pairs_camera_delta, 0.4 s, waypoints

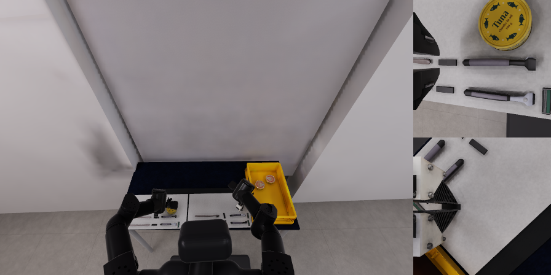R 250 526 1390, 2 66 75, 70 -55 46, 11. L -358 551 1342, -22 67 71, 1 73 -69, 19. Camera 1398, -4 -69 -73

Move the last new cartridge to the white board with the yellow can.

R: position x=-2 y=-73 z=-80 rotation rx=+0.1 ry=+0.0 rz=+0.0 grip=-11 | L: rotation rx=-0.1 ry=+0.0 rz=+0.0 grip=+1
